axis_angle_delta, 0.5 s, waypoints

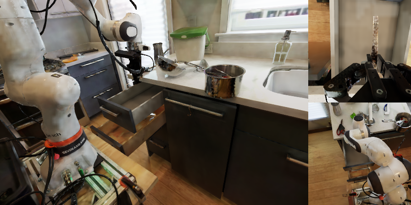R 480 114 37, -13 7 -99, -3 100 8, 13. Camera -87 -569 366, 62 61 -50, 64 -76 -13

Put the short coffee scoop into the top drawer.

position: -0.7 -2.3 -11.7; rotation: -0.04 -0.91 -0.40 7.1; gripper: 0.0
